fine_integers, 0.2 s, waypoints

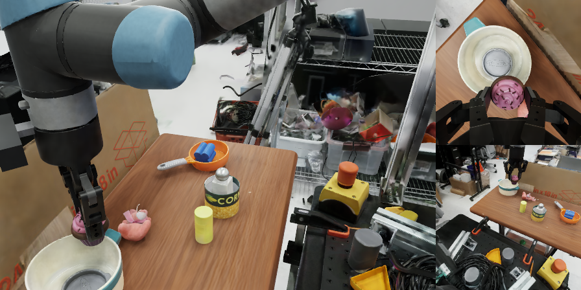R 616 144 112, -1 0 -100, 80 -60 0, 46. Camera 305 454 461, 31 -81 -50, -93 -36 0
61627,14440,11216,28065,14089,-109,4634

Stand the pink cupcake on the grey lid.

61316,18172,11569,28068,14071,-61,610
